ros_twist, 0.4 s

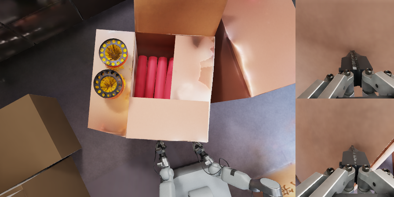R 434 -29 415, 90 28 -34, 39 -86 33, 0. L 512 230 427, 93 -4 -36, 11 -90 41, 0. Camera 723 268 1794, 8 -2 -100, -24 -97 0

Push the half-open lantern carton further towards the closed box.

right_twist: {linear: {x: -0.015, y: 0.008, z: -0.008}, angular: {x: 0.00, y: 0.00, z: 0.00}}
right_gripper: {position: 0.000}
left_twist: {linear: {x: -0.014, y: 0.007, z: -0.015}, angular: {x: 0.00, y: 0.00, z: 0.00}}
left_gripper: {position: 0.000}
